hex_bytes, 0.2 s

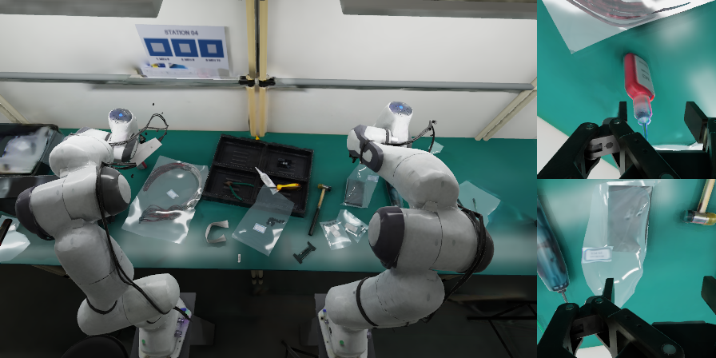R 408 965 638, 2 100 8, -98 0 18, 83. L -567 1054 719, -27 94 19, -58 -1 -82, 58. Camera 1189, 2 87 50, 100 -2 0

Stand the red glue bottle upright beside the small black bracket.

8008008008008008001028007FA84C800800800582
